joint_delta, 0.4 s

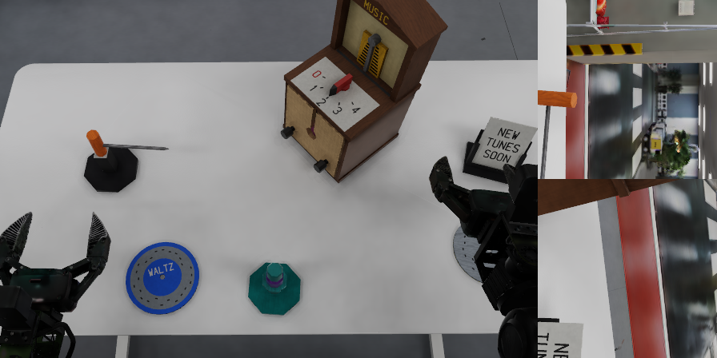R joints 9 -16 -11 -125 -27 43 -11, 530 -337 145, 92 -9 -38, -12 -99 -6, 94. L joints 30 1 16 -121 6 1 -12, 437 322 155, 100 1 -8, 1 -100 -3, 94. Camera 139 -4 858, 44 1 -90, 0 -100 -1

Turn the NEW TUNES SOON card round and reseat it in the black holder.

R383469476581452626459500
